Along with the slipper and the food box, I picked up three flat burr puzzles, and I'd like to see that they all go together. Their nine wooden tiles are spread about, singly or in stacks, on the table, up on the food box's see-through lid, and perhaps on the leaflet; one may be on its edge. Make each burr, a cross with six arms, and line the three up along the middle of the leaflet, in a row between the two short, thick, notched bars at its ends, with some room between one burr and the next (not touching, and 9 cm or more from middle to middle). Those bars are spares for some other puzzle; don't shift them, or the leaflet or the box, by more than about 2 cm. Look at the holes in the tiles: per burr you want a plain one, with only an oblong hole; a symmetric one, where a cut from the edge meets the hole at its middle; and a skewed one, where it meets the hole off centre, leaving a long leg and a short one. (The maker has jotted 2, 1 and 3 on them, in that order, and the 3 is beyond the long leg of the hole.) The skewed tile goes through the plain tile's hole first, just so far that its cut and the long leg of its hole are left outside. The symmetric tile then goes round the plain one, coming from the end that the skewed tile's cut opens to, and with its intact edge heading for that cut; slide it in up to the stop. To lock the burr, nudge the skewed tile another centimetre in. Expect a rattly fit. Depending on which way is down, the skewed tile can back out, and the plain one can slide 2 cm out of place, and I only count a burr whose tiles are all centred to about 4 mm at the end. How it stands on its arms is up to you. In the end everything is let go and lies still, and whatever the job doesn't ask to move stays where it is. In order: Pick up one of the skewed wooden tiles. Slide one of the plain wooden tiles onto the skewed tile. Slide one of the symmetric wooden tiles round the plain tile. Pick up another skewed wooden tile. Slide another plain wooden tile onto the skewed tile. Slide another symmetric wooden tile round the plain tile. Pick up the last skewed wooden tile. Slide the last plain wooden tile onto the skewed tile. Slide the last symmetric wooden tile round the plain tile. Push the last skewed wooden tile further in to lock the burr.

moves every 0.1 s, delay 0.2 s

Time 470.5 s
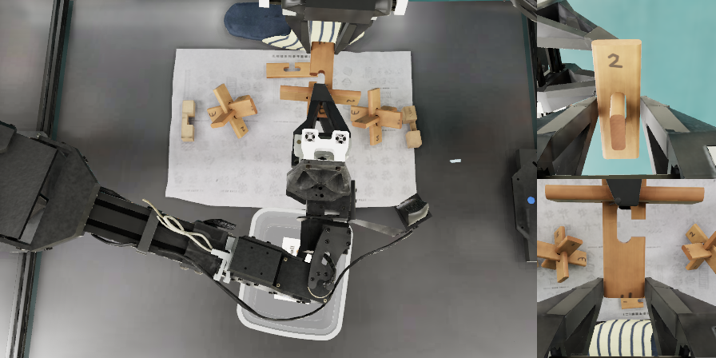C577 R515631317499593462400502508027 L515631305507500600501600500027

R497499491 L498499512500497501490
R498498494 L499498509
R499498498 L499498506
R500498499 L500498504
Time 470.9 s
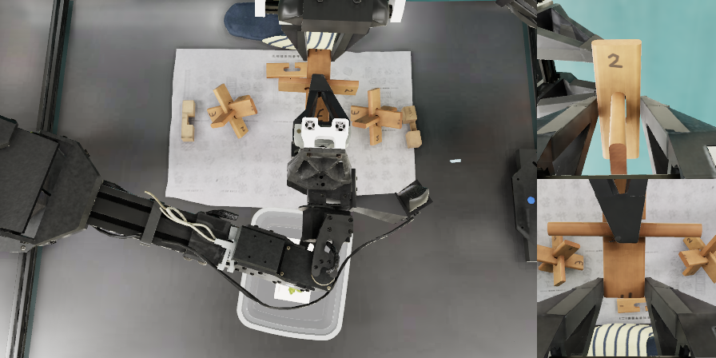C577 R514631314500593462400502506027 L514632308505500600501600500027

R500498499 L500497504
R500498499 L500498505
R500498499 L500498504
R500498499 L500498503
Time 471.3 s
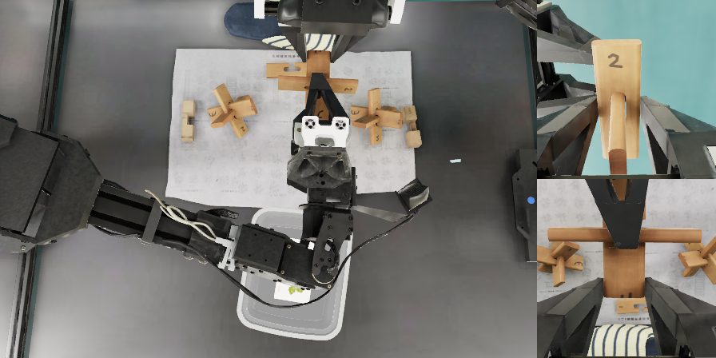C577 R514631314500593462400502505027 L514632308505500600500600500027

R501497499 L500498501
hold
R500498500
R501498501
